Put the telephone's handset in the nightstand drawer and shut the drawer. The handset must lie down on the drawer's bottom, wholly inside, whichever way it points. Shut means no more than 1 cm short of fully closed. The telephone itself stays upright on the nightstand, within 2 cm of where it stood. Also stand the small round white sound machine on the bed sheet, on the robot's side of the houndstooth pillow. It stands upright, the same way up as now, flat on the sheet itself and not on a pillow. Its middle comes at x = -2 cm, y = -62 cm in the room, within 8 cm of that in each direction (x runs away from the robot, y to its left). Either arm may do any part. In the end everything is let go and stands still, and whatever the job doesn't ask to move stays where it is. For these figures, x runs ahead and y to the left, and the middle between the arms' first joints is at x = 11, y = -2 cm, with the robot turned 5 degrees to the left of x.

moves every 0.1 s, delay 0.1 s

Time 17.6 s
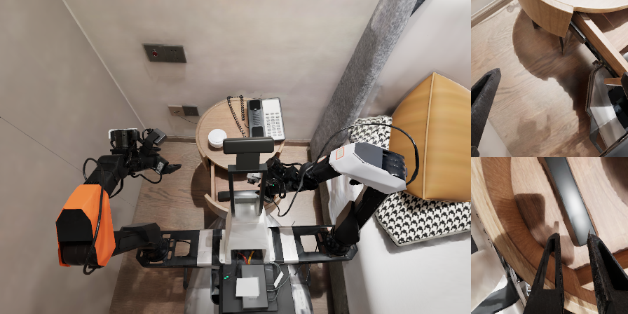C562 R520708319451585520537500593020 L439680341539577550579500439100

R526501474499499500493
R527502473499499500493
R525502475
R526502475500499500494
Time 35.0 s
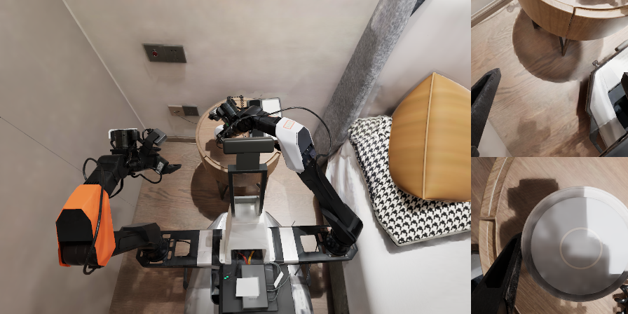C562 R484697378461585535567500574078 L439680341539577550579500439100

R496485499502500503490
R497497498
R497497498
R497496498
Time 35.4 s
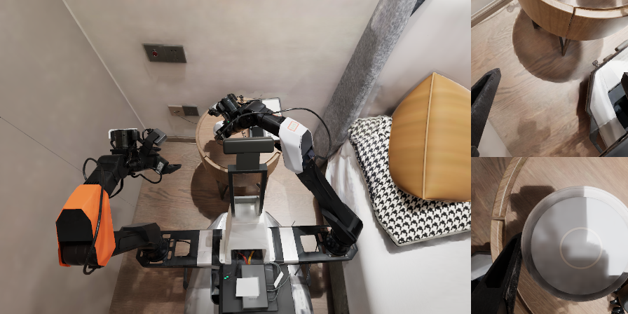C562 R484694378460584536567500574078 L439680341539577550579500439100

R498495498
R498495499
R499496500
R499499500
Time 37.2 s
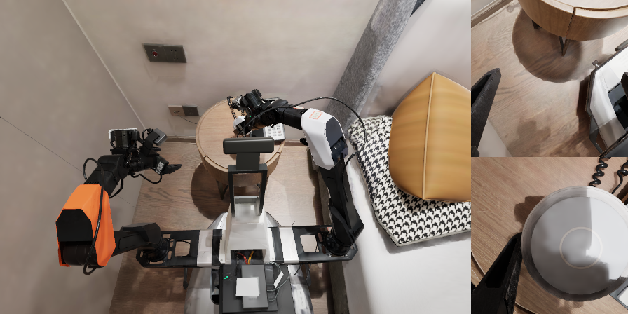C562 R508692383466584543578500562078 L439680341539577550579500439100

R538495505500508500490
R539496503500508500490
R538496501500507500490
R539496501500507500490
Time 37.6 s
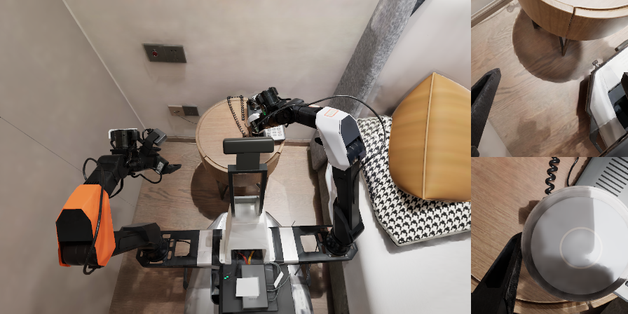C562 R522691384470584546584500554078 L439680341539577550579500439100

R540495500500508500490
R539496500500508500490
R538495499501508501490
R540496498501509500490
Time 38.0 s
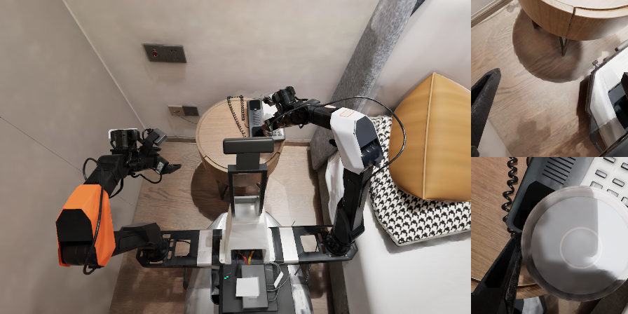C562 R536689384474583549589500546078 L439680341539577550579500439100

R539496497500509500490
R538496496500509500490
R539496496500509500490
R538496495500509500490
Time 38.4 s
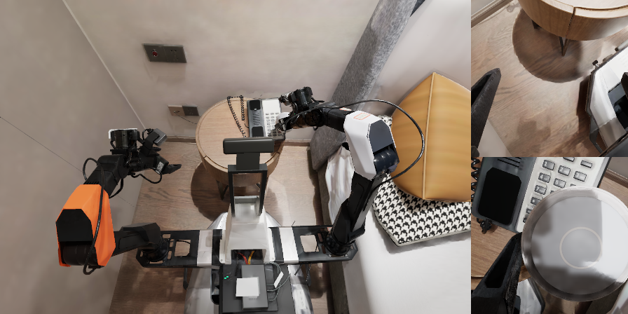C562 R550689383481584551593500536078 L439680341539577550579500439100

R538496495500510500490
R539496494501510500490
R538496494501510500490
R538496492500511500490
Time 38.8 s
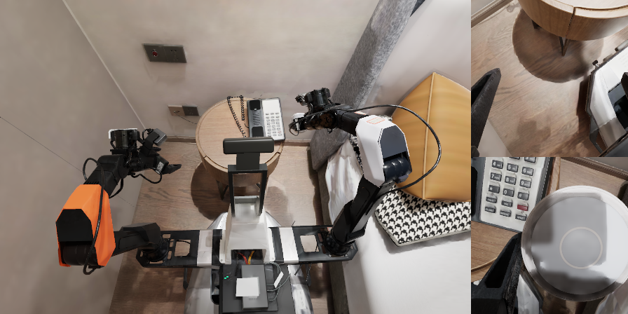C562 R564687381487584553597500524078 L439680341539577550579500439100

R538496490500511500490
R536496489500510500490
R536496487500511500490
R537497485500512500490
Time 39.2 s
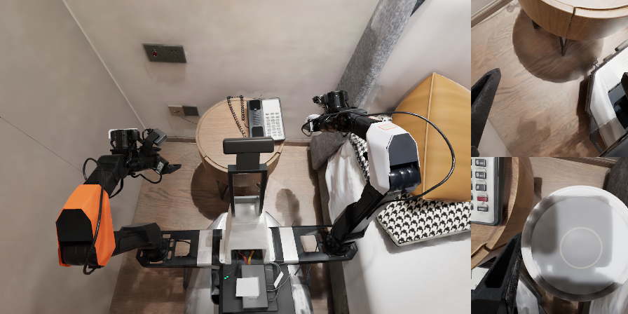C562 R577686378494584555600500510078 L439680341539577550579500439100

R535497485500511500490
R534497483500512500490
R535496481500513500490
R533496481500512500490
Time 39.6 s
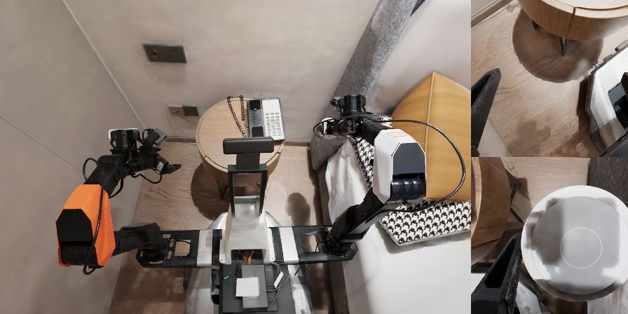C562 R590685372503584555600500494078 L439680341539577550579500439100

R533497480500512499490
R533497478500513499490
R530497479500513500490
R530496477500514500490
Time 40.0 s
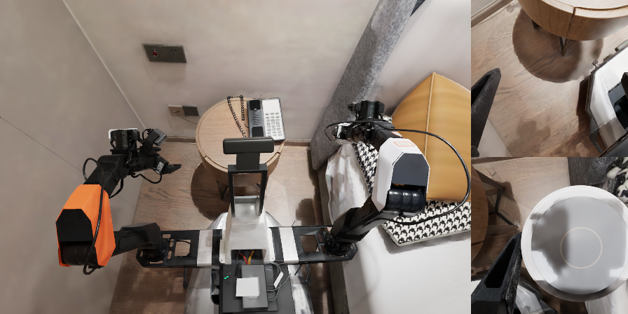C562 R602684365512583554598500478078 L439680341539577550579500439100

R531496476500514500490
R526497478500513500490
R526497477500514500490
R527497474500515500490
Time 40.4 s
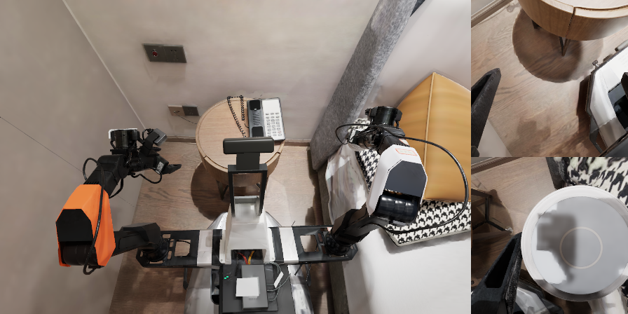C562 R612683357521583551592500462078 L439680341539577550579500439100

R523496478500512499490
R522497477500513500490
R524498473500515500490
R519499478499512500490
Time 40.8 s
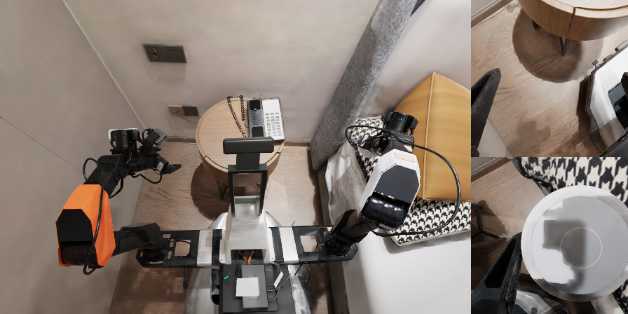C562 R622682349530583547584500446078 L439680341539577550579500439100

R518499477500513500490
R521499473500516500490
R516499478500512500490
R514500477500513500490
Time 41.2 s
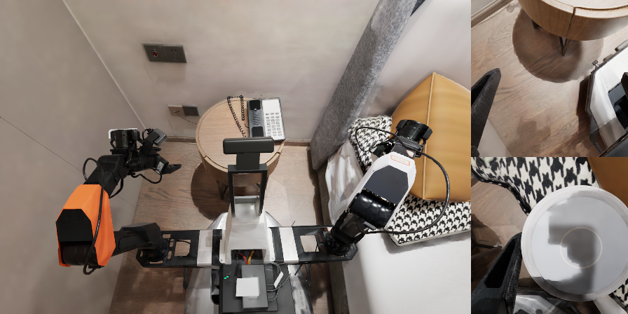C562 R629682340537583541574500432078 L439680341539577550579500439100

R517500471500516500490
R513500477500512500490
R512500476500513500490
R514499471500516500490
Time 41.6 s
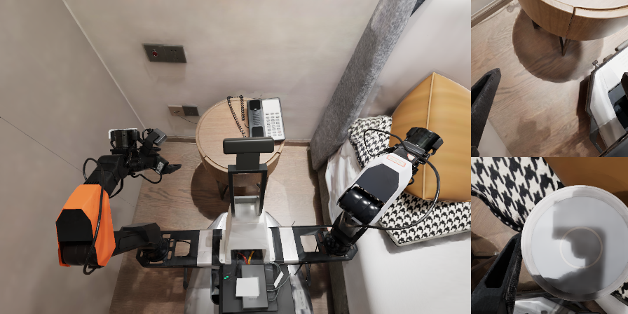C562 R634682332543583534561501421078 L439680341539577550579500439100

R515499464499519500490
R514500463500519500490
R512500462500520500490
R510501461499521500490
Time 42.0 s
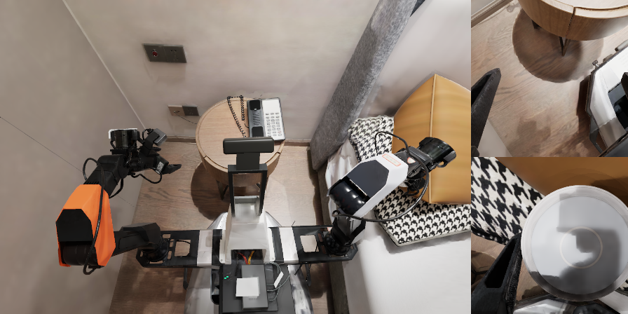C562 R640681320550583523540501409078 L439680341539577550579500439100

R507500461499520500490
R505500461499520500490
R502500461500520500490
R500500462500520500490
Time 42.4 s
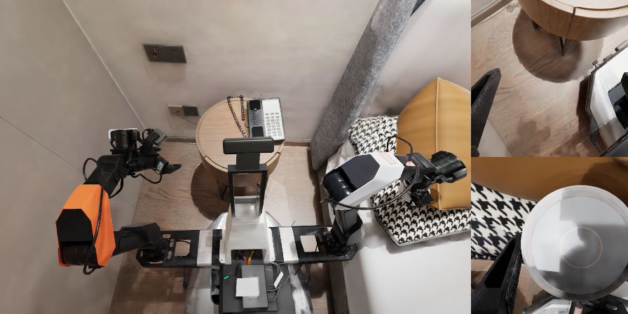C562 R642682306554584509516500401078 L439680341539577550579500439100

R499499462500520499490
R499499463500520499490
R500500462500520500490
R501501461500520501490
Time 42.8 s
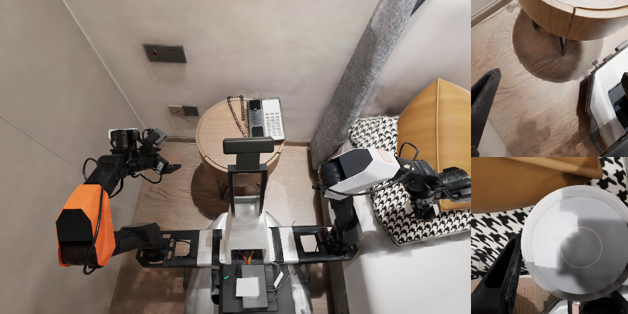C562 R642681292556583495490501400078 L439680341539577550579500439100

R505503460500519501490
R508505461500518501490
R507504471500513501490
R508506472500511501490
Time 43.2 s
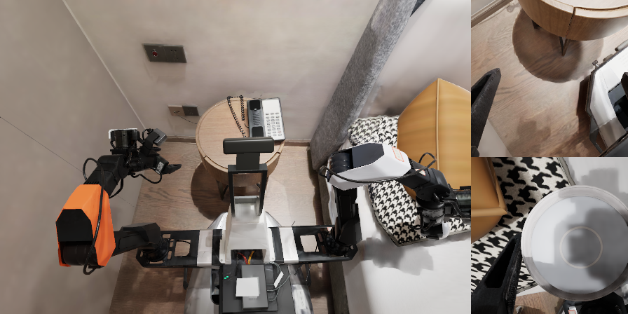C562 R645683279552583483468500405078 L439680341539577550579500439100

R511507468500511500490
R510508468500510500490
R509512467501510501490
R509514466500511501490
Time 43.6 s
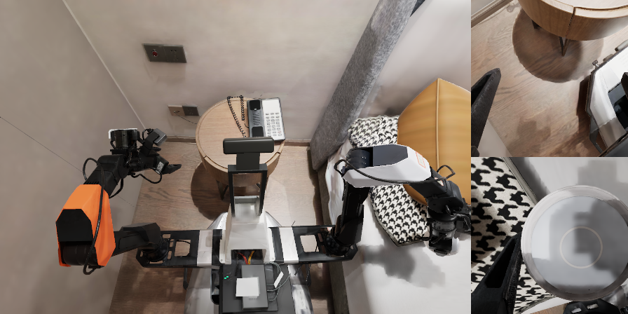C562 R650685268551583476456501410078 L439680341539577550579500439100

R508514467500510501490
R505517468501509501490
R504519467501509500490
R503520469500508501490
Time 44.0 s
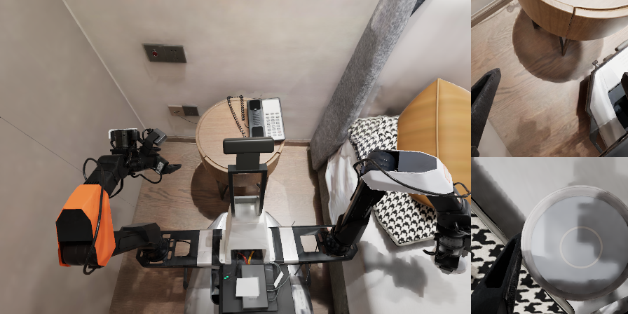C562 R654691255548582470446501416078 L439680341539577550579500439100

R501522469500508501490
R501521471501508501490
R500519475501508501490
R499514482501506500490
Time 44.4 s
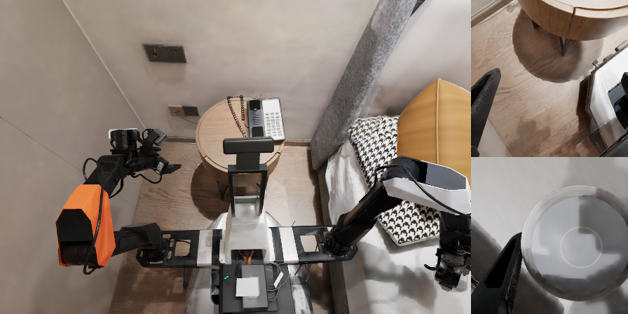C562 R656698245544583465438500422078 L439680341539577550579500439100

R498514489501503500490
R498514493
R498514496
R498512497
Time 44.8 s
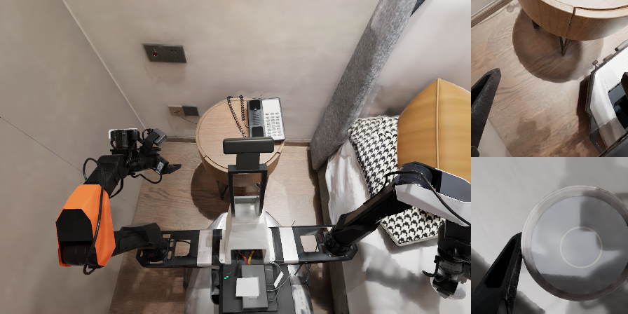C562 R656703242543583465436500423078 L439680341539577550579500439100

R499510497
R499509497
R499509498
R499508498500501501490
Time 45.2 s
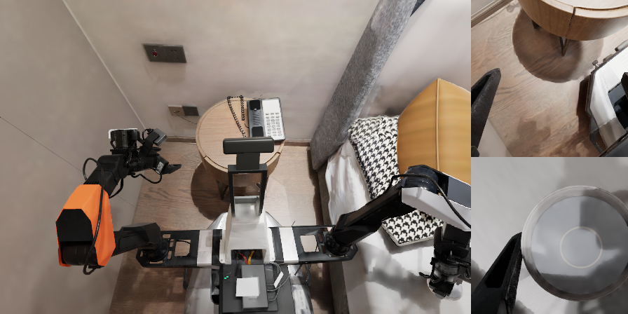C562 R656706241543583465436500423078 L439680341539577550579500439100

R499507498
R499504499
R499502500
hold
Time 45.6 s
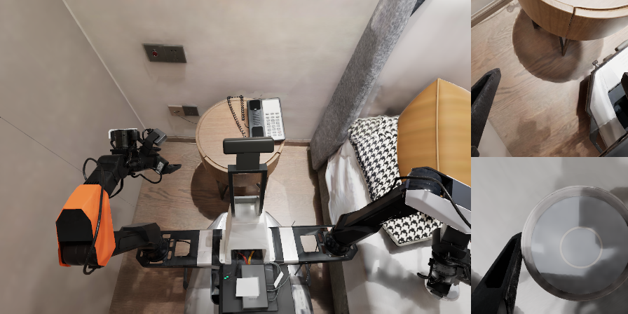C562 R656708241542583464436500424078 L439680341539577550579500439100

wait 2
R500503499
R500506499
R499508500
R499509501
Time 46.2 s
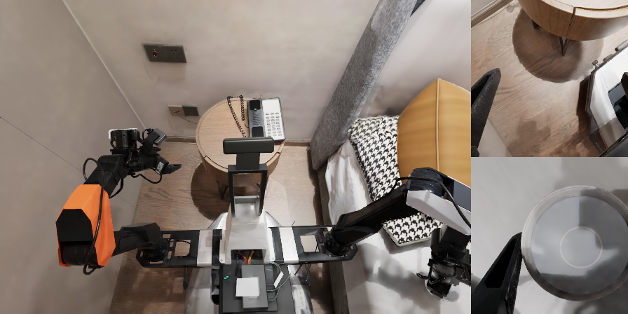C562 R656710241543583464435500424078 L439680341539577550579500439100

R499507500
R500507500
R500507500
R500507500
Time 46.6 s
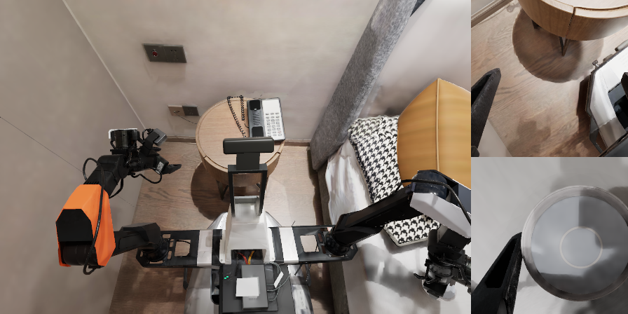C562 R656712240543583464435500424078 L439680341539577550579500439100

R499508500
R499508500
R499508501
R498509502
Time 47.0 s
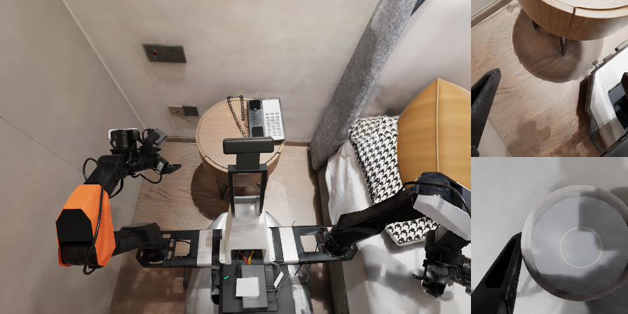C562 R657713240544582463435500424078 L439680341539577550579500439100

R500500500500500500490
R500500500
hold
R499502501
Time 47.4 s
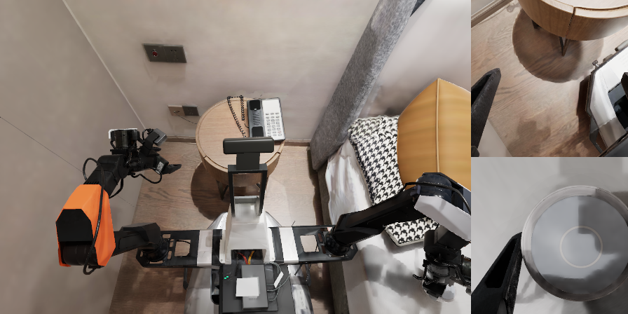C562 R657713240545581462435500424078 L439680341539577550579500439100

hold
R499501501500500500523
R499501500500500500523
R499501500500500500519
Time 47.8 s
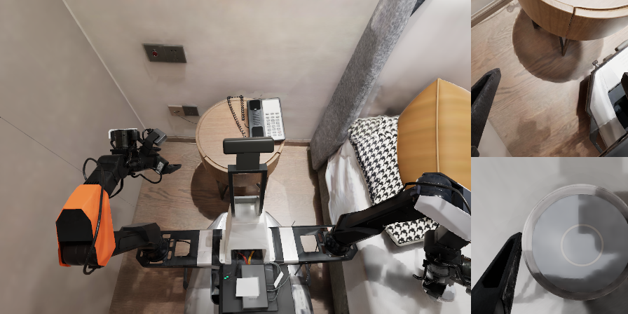C562 R657713240545581462435500424097 L439680341539577550579500439100

hold
hold
hold
hold
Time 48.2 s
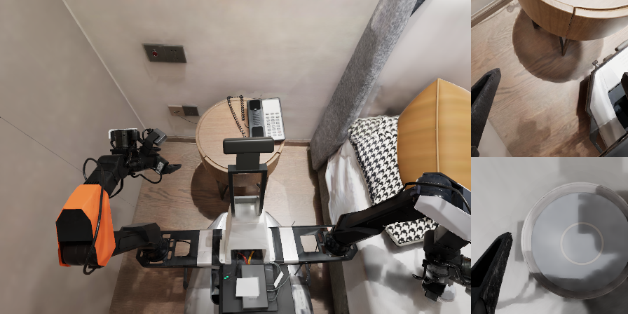C562 R657714240545581462435500424100 L439680341539577550579500439100

R497493503
R494486505
R493475507
R494468506
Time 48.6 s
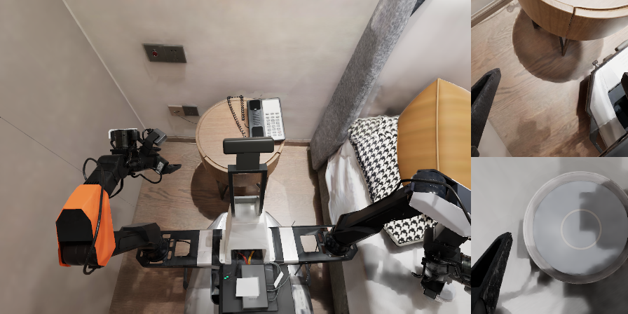C562 R654710242543582463435500424100 L439680341539577550579500439100

R496460504
R499455501
R502450498
R503449497
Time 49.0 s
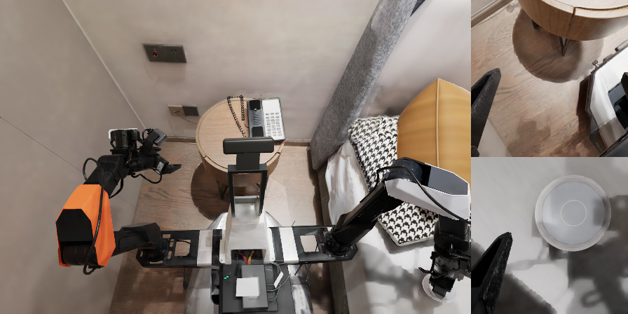C562 R653695244543582463435500424100 L439680341539577550579500439100

R503467497
R502486497
hold
hold
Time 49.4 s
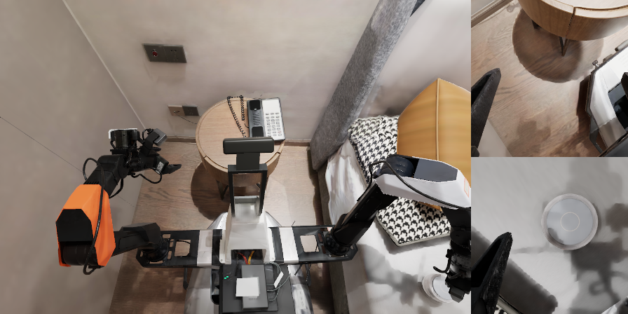C562 R654686243545581462435500424100 L439680341539577550579500439100

hold
hold
hold
hold
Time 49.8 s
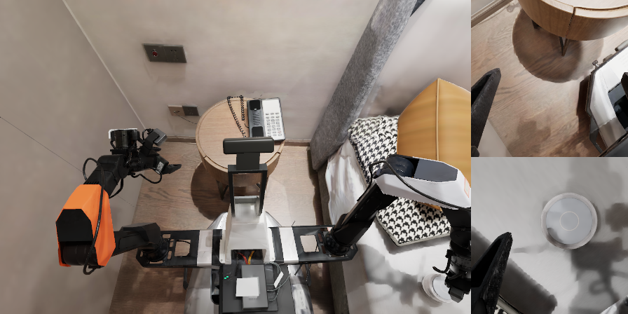C562 R654686243545581462435500424100 L439680341539577550579500439100

hold
hold
hold
hold
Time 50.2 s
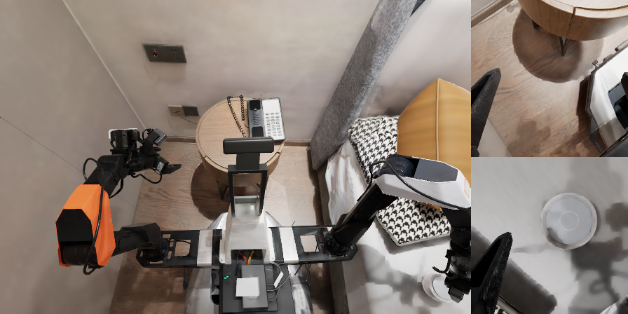C562 R654686243545581462435500424100 L439680341539577550579500439100

hold
hold
hold
hold
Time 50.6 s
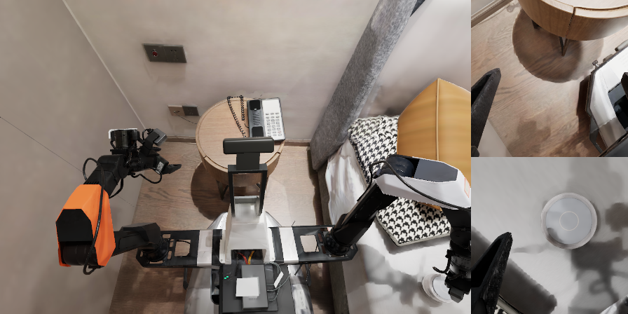C562 R654686243545581462435500424100 L439680341539577550579500439100

done
